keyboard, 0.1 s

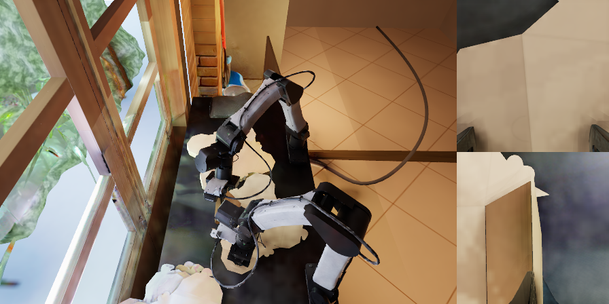R -25 853 584, -7 93 -37, -95 6 31, 1. L 40 920 429, -10 99 6, 34 -2 94, 76. Camera 936, 0 72 69, 100 0 0

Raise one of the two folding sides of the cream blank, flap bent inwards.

R> x1 L> x1
